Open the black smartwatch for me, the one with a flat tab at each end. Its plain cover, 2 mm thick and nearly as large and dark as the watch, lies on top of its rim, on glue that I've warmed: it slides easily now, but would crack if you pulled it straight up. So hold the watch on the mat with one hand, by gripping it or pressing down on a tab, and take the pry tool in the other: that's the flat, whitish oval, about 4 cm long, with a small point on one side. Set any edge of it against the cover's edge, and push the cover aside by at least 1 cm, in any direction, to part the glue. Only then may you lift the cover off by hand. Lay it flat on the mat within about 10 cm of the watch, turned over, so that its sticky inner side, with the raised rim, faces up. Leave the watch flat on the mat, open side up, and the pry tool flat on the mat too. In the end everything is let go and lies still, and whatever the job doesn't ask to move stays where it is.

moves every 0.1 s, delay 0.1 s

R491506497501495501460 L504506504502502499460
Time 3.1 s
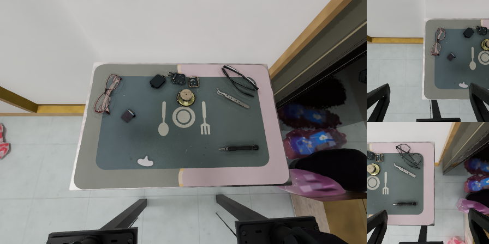C573 R575544279498590543600500503099 L439542270498589545600500504098

R481511494502491502460 L508512508504505499460
R469516490503485502468 L514519510505508498460
R462515487505480503486 L520520509507510496460
R465512488505482504494 L521515507507511496460
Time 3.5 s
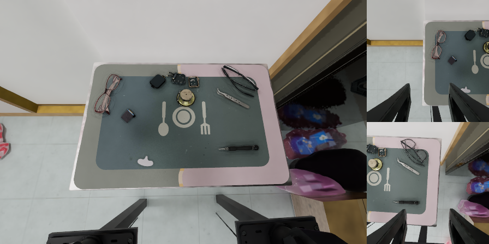C573 R570549278494590543599501511049 L439548274499588548600500502038

R465513488505481504500 L522515507507512496479
R462516488505480505500 L523516510508513496495
R465514488505481505500 L522515508507512497500
R464514487505481505500 L522517507507513497500
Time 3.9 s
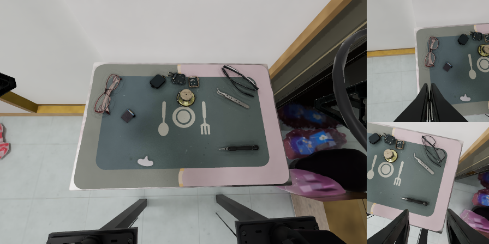C573 R559555275484588544596503529046 L443554278506584554600497494005

R461515487505480505500 L523517509508514496500
R465514487504481504500 L522515506507513496500
R465515487504481505500 L523516507507513496500
R463516487505480505500 L524516509509514497500
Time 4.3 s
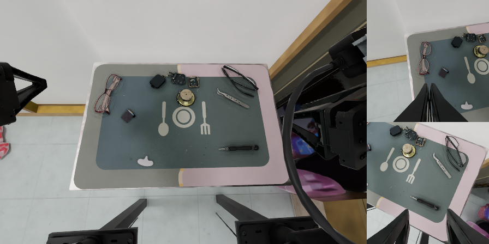C573 R549561271473586544589504546046 L448561282513580559599495484005

R466514486504482505500 L522514507507513497500
R465515485503481505500 L523517505506513497500
R463516486504480505500 L523517508508513496500
R467515486503482504500 L522517506507513496500
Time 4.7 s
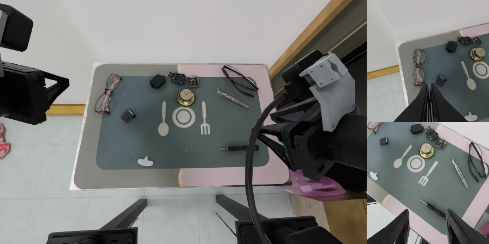C573 R536568268461583540577505564046 L453568287521574564596495474005

R467515485503482504500 L523518506506513496500
R464516485504481505500 L524520509507514496500
R468514485504482505500 L523520507505513497500
R468516483503481504500 L523524506504513497500
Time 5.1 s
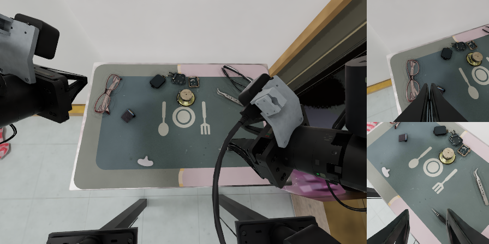C573 R527573266453581536566505575046 L457572291528568568594496466005

R465516483504480505500 L524523508506514497500
R468515484503482504500 L522522506504513497500
R468519483501481504500 L522525505503514496500
R465520484502480504500 L523524507506514496500
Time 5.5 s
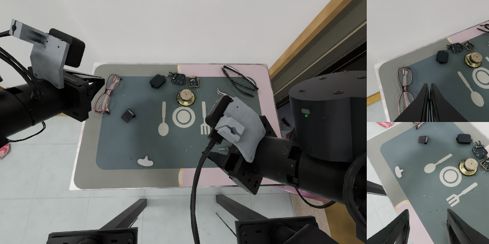C573 R517578262444577531551503586046 L461579295536563569590496457005

R469519484501482503500 L522522505505513497500
R469520482501481503500 L524526503504514497500
R466520482502480504500 L524525506505514497500
R470519482501481503500 L523525504504513497500
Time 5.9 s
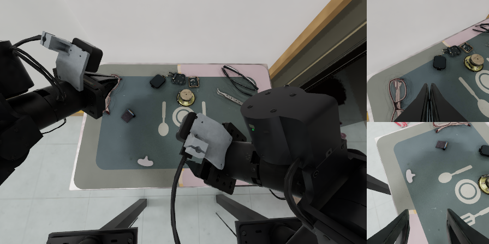C573 R506584259437574523536501593046 L465586300543556570586498448005

R471522481501481503500 L522527502503512497500
R468522482502481504500 L522526504504512497500
R468524481501481503500 L521527503503511497500
R474527483500484502500 L519527500500509498500
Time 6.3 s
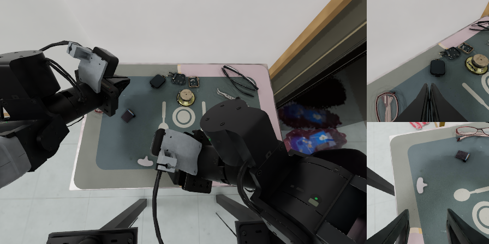C573 R495591256432572514519499598046 L470594304551551570581500441005

R479525487500488502500 L516524498499507498500
R483523488500491501500 L513519498500506499500
R488517489499493501500 L511515496500505499500
R491514491499495501500 L510513496499504499500
